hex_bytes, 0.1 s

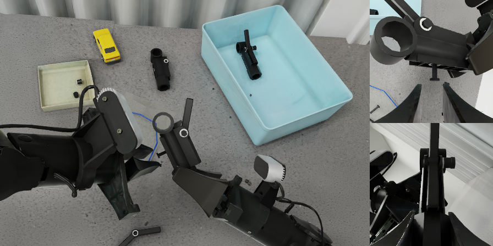R 52 475 192, -88 -25 39, 1 83 56, 30. L -10 462 208, 69 64 32, 42 0 -91, 17. Camera 714, 9 86 51, 99 -11 0

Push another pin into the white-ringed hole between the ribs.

800800800800800800FFF7FD8048057FD80180EFFF
